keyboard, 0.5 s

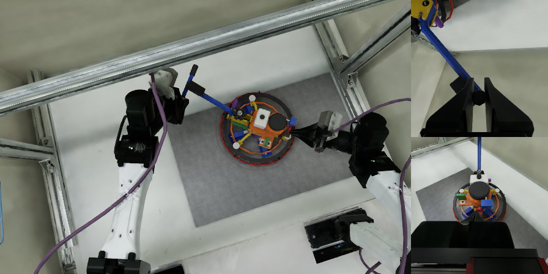R 261 807 169, -90 27 33, 35 1 94, 0. L -64 756 252, 46 47 75, -89 28 37, 16. Camera 956, 0 98 19, 100 0 0

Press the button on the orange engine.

R> d1 f1 k1 L> x15
